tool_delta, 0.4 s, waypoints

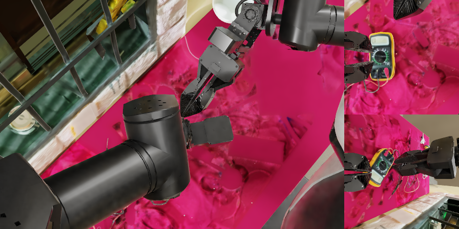R 29 876 308, -55 58 -60, -74 -1 67, 0. L -23 892 213, 1 100 9, 17 9 -98, 18. Camera 978, 0 94 33, 100 0 0

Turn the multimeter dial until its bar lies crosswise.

R500500500501500501500 L501502500500499500501
